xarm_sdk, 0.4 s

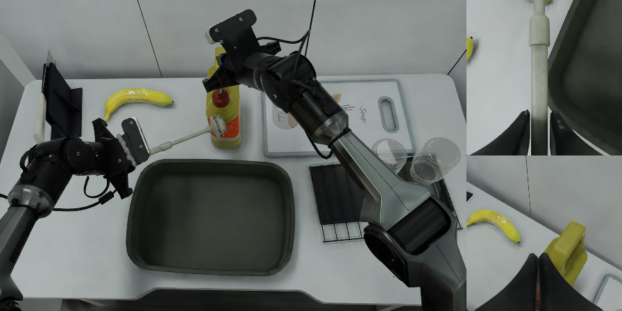R 488 62 300, 65 49 -58, 60 -80 0, 0. L 346 250 171, 44 -19 -88, -85 -40 -34, 15. Camera -5 0 869, 46 6 -89, 3 -100 -5
right.set_servo_cartesian([488.4, 62.1, 299.6, -179.7, -54.7, 36.4])
right.set_gripper_position(0)
left.set_servo_cartesian([345.6, 249.8, 170.7, -158.9, -19.8, -72.3])
left.set_gripper_position(127)

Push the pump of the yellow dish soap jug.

right.set_servo_cartesian([480.5, 70.9, 265.7, -179.7, -49.5, 37.4])
left.set_servo_cartesian([353.6, 251.5, 172.4, -158.2, -20.4, -72.2])
left.set_gripper_position(0)
